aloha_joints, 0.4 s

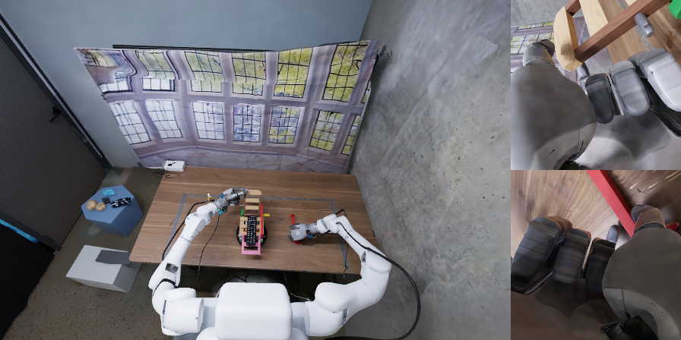R joints 2 -66 -83 -86 -105 37 -47, 488 -243 16, 50 1 -87, 2 -100 0, 25, tips -52 -151 232, -49 -184 232, -23 -147 130, -4 -151 127, 16 -156 123. L joints 35 35 23 -95 -52 30 -4, 643 56 240, 2 -100 -1, 72 2 -70, 38, tips -71 142 224, -69 189 224, -30 149 127, -9 149 125, 11 154 120. Camera -87 5 1293, 65 0 -76, 2 -100 1
[0.608, 0.619, 0.409, -1.652, -0.902, 0.524, -0.067, 0.39, -0.071, 0.142, 0.224, -0.069, 0.189, 0.224, -0.030, 0.149, 0.127, -0.009, 0.149, 0.125, 0.011, 0.154, 0.120, 0.041, -1.148, -1.443, -1.498, -1.830, 0.650, -0.815, 0.27, -0.052, -0.151, 0.232, -0.049, -0.184, 0.232, -0.023, -0.147, 0.130, -0.004, -0.151, 0.127, 0.016, -0.156, 0.123]

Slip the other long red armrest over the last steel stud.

[0.608, 0.619, 0.409, -1.652, -0.902, 0.524, -0.067, 0.42, -0.071, 0.143, 0.224, -0.069, 0.189, 0.224, -0.030, 0.149, 0.127, -0.009, 0.149, 0.125, 0.011, 0.154, 0.120, 0.035, -1.130, -1.447, -1.469, -1.838, 0.640, -0.826, 0.24, -0.052, -0.151, 0.232, -0.049, -0.184, 0.232, -0.023, -0.147, 0.130, -0.004, -0.151, 0.127, 0.016, -0.156, 0.123]
